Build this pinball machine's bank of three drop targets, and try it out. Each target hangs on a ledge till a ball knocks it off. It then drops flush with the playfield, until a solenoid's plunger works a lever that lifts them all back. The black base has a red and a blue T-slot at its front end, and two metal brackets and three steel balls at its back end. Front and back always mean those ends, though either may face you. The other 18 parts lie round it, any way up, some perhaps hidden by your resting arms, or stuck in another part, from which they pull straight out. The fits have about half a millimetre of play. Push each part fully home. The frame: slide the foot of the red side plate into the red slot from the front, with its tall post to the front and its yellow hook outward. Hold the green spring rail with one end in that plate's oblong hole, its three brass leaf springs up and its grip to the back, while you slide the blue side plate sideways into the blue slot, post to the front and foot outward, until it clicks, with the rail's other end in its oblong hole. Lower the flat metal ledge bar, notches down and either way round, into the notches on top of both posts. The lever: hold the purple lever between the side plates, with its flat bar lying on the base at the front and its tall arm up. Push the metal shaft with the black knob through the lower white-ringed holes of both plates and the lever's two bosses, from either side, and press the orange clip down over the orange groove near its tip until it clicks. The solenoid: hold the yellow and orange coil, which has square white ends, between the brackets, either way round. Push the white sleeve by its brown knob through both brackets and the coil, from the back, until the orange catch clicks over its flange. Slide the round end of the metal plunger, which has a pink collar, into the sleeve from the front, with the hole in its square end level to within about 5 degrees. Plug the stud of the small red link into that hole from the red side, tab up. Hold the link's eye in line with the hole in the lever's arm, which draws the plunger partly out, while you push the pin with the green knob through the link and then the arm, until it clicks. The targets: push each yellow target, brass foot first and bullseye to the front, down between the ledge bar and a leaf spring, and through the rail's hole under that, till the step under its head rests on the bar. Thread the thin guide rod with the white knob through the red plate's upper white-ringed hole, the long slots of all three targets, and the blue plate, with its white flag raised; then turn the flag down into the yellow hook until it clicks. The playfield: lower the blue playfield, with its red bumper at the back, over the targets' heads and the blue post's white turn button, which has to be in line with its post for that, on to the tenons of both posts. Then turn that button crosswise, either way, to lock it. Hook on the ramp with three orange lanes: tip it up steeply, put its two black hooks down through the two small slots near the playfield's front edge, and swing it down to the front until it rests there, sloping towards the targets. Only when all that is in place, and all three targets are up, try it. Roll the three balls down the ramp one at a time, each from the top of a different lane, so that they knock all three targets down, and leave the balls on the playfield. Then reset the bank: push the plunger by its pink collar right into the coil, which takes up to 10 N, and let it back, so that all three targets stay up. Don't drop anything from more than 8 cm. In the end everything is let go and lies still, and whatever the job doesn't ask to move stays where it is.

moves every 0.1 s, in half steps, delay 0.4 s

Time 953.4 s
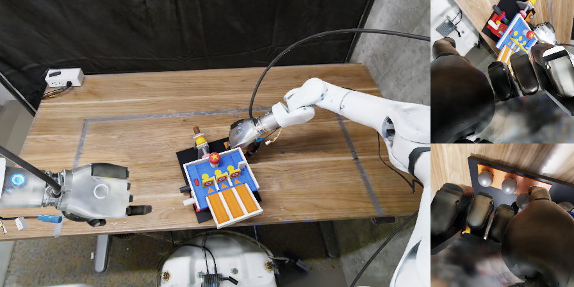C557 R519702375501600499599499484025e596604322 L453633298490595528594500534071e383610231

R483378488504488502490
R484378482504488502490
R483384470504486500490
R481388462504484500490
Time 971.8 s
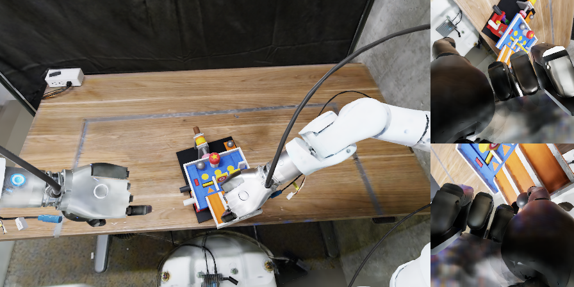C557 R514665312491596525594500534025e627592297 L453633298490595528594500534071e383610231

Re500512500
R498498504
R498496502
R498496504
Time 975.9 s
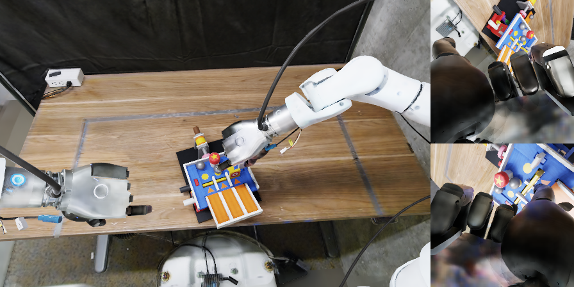C557 R514657343496598521600502509042e621593305 L453633298490595528594500534071e383610231

R498512544496512500500
R498514542496512502500
R499518556494518501500
R502526570494522501500
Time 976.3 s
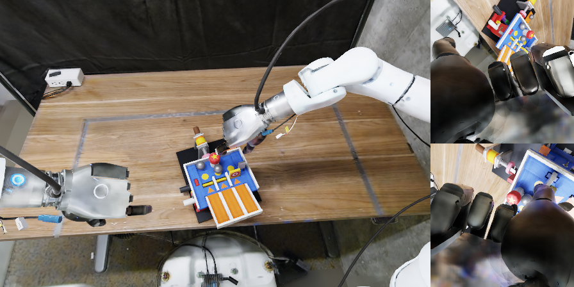C557 R513659354497598519600503499042e619594307 L453633298490595528594500534072e383610231

R500518542496514500500
R500526538496514500500
R499534550494520501500
R502542562492526501500
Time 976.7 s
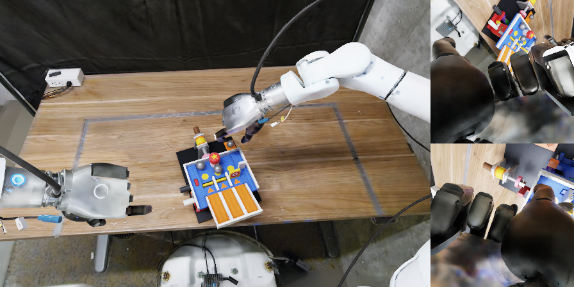C557 R513662366498599516599504486042e615595311 L453633298490595528594500534072e383610231

R503550555490526501500
R502556548492526501500e481538508
R504556541492524499500e483538506
R501560532492524501500
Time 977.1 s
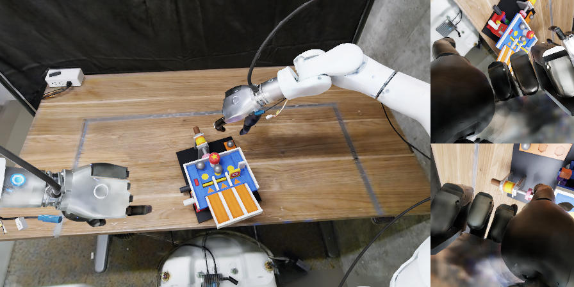C557 R514667377499599513596504471042e612599313 L453633298490595528594500534072e383610231

R501564532492526503500
R504564526492522501500
R504568520492522501500
R502564518492522501500
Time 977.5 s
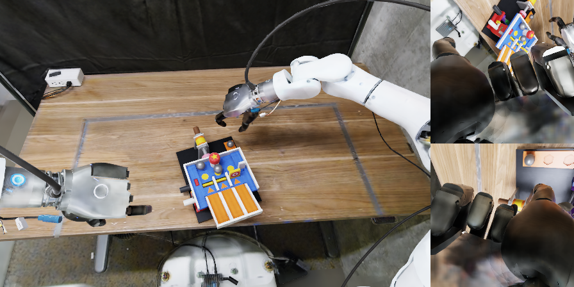C557 R514678386501600508589503454042e608604315 L453633298490595528594500534072e383610231

R503560512492520499500
R501550508494514499500
R500540502496508502500
R502534500
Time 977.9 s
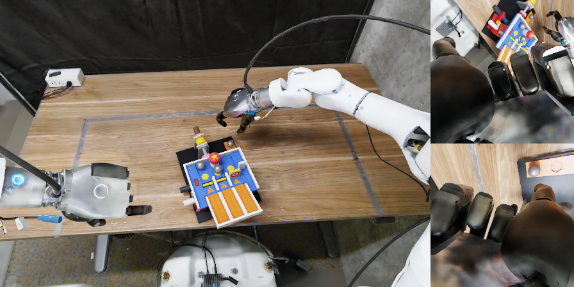C557 R515689392500600503580502441042e606610315 L453633298490595528594500534072e383610231

R502530498
R502526498500502498500
R500522498
R500520498
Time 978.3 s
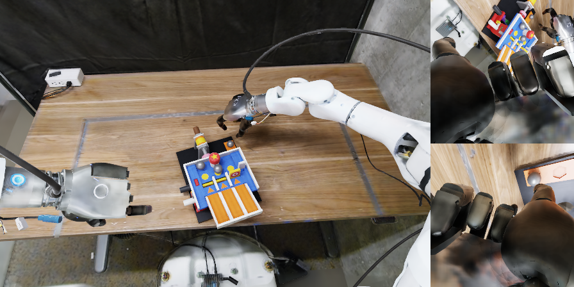C557 R515696393500600501577501436042e604613315 L453633298490595528594500534072e383610231

R500520498498502500500
R502522498
R502516498
R502508498
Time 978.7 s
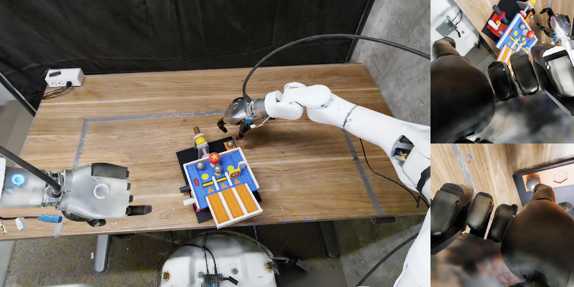C557 R515699393500600501577501436042e604614315 L453633298490595528594500534072e383610231

R500504498
R500504498
R500504498
R500504498
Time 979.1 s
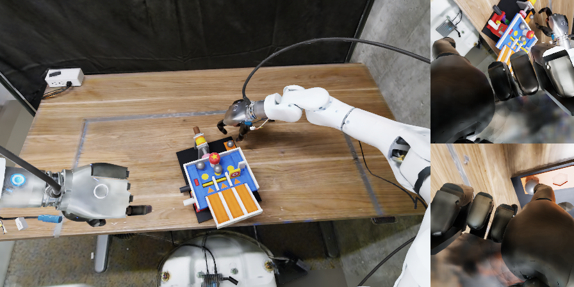C557 R515701393500600500576500435042e603615315 L453633298490595528594500534072e383610231

R500504498
hold
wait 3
R500518500
R498532498
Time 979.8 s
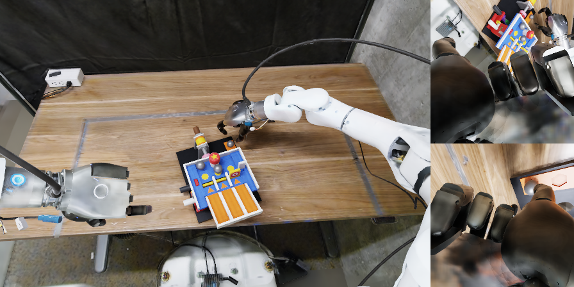C557 R515702393500600501576500435042e602616315 L453633298490595528594500534072e383610231

R501534494
R500528496
R500522500
R500520500
R500512498
R500512498
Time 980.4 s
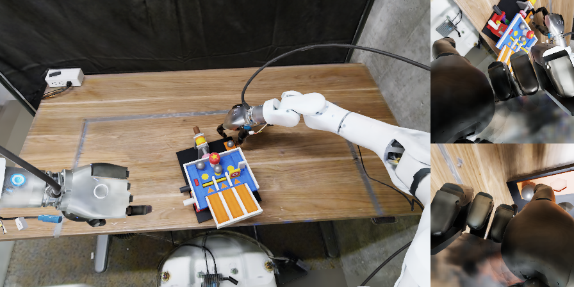C557 R515707393500600501576500435042e601618315 L453633298490595528594500534072e383610231

R500512500
R502514500
R500510500500500500490
R496506498500500500490
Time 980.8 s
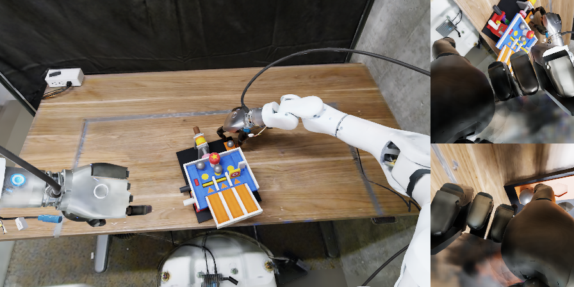C557 R515710392500600501576500435042e600619315 L453633298490595528594500534072e383610231

R494504495500500500486
R494502495500500500491
R498502498500500500474
R500502498500500500476
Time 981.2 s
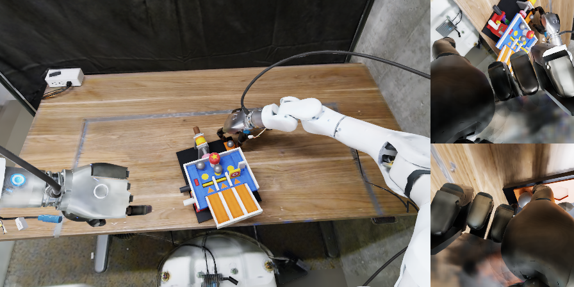C557 R515712392500600501576500435031e600620315 L453633298490595528594500534072e383610231

R500502498500500500478
R500502498498500500478
R500502498498500500478
hold
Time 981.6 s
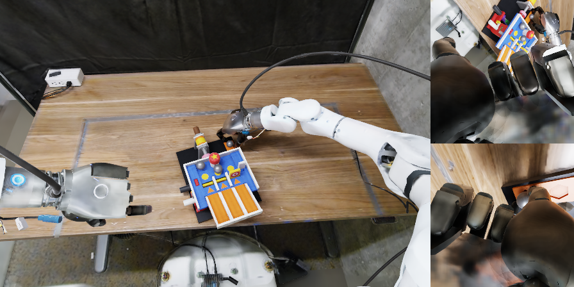C557 R514712392500600501576500435025e599620315 L453633298490595528594500534072e383610231

hold
hold
hold
R500476498
